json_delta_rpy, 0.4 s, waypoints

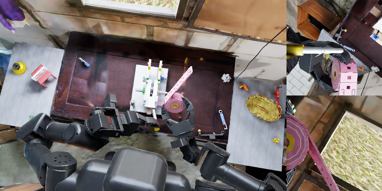R 358 -97 305, 88 47 4, 40 -79 47, 81. L 233 -38 357, 10 -81 -58, 62 -40 67, 19. Camera 148 -8 1376, 19 3 -98, 16 -99 0

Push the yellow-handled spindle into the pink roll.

{"right": {"position": {"x": -0.4, "y": 0.6, "z": 1.1}, "rotation": {"roll": 0.0, "pitch": -0.1, "yaw": 0.1}, "grip": 0.42}, "left": {"position": {"x": 1.8, "y": -67.7, "z": 29.4}, "rotation": {"roll": -6.4, "pitch": -2.3, "yaw": -4.7}, "grip": 0.00}}
